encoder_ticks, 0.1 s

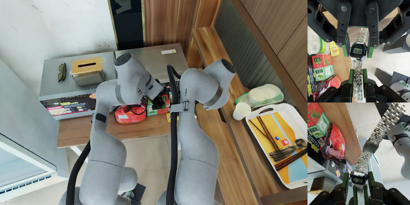R joints -35 -23 42 -106 44 82 83, 397 61 501, -17 47 -87, -95 -30 2, 35. L joints 24 -40 -15 -125 -36 90 80, 378 111 506, 16 -41 -90, -92 -38 1, 15. Camera -88 -41 1331, 48 20 -85, 39 -92 0
1651,1789,2527,845,2552,2981,2990,35,2325,1590,1873,631,1641,3075,2959,15

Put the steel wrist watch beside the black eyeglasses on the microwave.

1651,1793,2524,851,2552,2977,2986,56,2325,1589,1873,631,1641,3075,2959,0
